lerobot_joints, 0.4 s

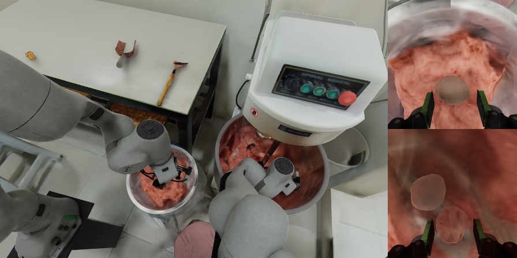R joints -91 -81 138 -125 110 145 45, 396 -365 357, 11 -17 -98, -99 -13 -9, 59. L joints -31 12 -23 -150 2 159 40, 239 121 597, -6 -3 -100, -100 7 6, 64. Camera 40 -43 1353, 51 12 -85, 24 -97 0
{"right_j1.pos": -90.9, "right_j2.pos": -81.1, "right_j3.pos": 138.4, "right_j4.pos": -125.2, "right_j5.pos": 109.7, "right_j6.pos": 144.7, "right_j7.pos": 45.1, "right_grip.pos": 68, "left_j1.pos": -30.7, "left_j2.pos": 11.5, "left_j3.pos": -22.6, "left_j4.pos": -150.1, "left_j5.pos": 1.9, "left_j6.pos": 159.1, "left_j7.pos": 39.8, "left_grip.pos": 73}

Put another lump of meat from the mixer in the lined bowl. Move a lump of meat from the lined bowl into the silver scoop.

{"right_j1.pos": -92.0, "right_j2.pos": -81.6, "right_j3.pos": 138.7, "right_j4.pos": -124.1, "right_j5.pos": 109.5, "right_j6.pos": 145.2, "right_j7.pos": 45.2, "right_grip.pos": 48, "left_j1.pos": -30.6, "left_j2.pos": 14.5, "left_j3.pos": -22.2, "left_j4.pos": -148.0, "left_j5.pos": 2.8, "left_j6.pos": 159.3, "left_j7.pos": 40.9, "left_grip.pos": 55}
